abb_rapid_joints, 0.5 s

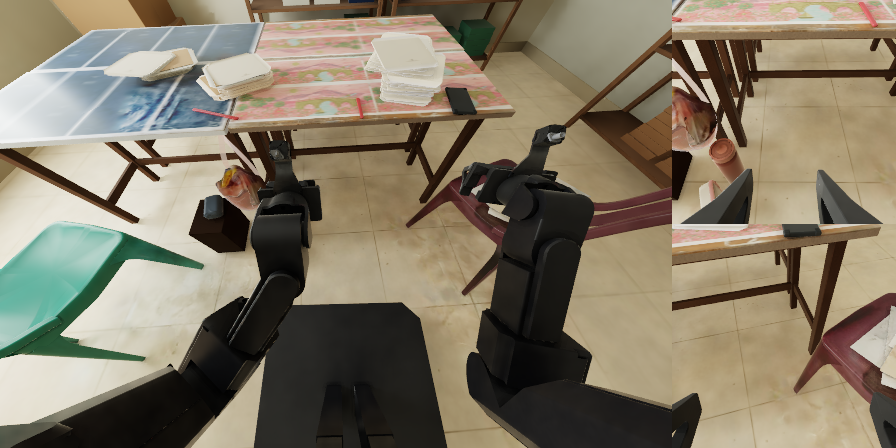R joints 0 10 -12 -126 -8 -6 66, 508 -321 86, 86 -19 -47, -21 -98 0, 99. L joints 5 -7 -38 128 -23 35 -75, 481 103 98, 90 3 -44, 3 -100 -1, 37. Torso joints 160. Base. Camera 218 24 405, 48 0 -88, -2 -100 -1
T_ROB_R: MoveAbsJ [0.0,10.2,-12.0,-126.2,-7.8,-6.0,66.0], vmax, fine, tool0;
T_ROB_R: g_MoveTo 99.3;
T_ROB_L: MoveAbsJ [5.3,-6.6,-38.5,128.2,-22.6,34.9,-75.1], vmax, fine, tool0;
T_ROB_L: g_MoveTo 37.1;
Set_torso [160.0];
Set_base [0.0,0.0,0.0];

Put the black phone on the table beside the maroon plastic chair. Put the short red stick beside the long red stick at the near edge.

T_ROB_L: g_MoveTo 37.0;
Set_base [24.9,-4.4,-0.4];
